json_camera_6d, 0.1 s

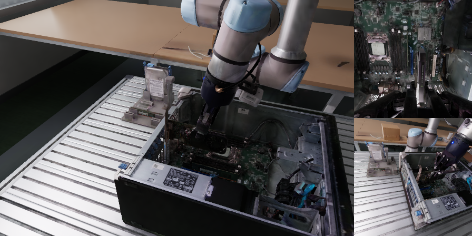R 61 38 653, -21 75 63, -35 54 -76, 16. Camera 604, 1 -81 -59
{"arm": {"position": [0.061, 0.038, 0.653], "rotation": [0.911, 0.383, -0.150, -0.354, 0.544, -0.761], "gripper": 0.016}}

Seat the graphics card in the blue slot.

{"arm": {"position": [0.065, 0.095, 0.702], "rotation": [0.912, 0.381, -0.150, -0.353, 0.547, -0.759], "gripper": 0.000}}
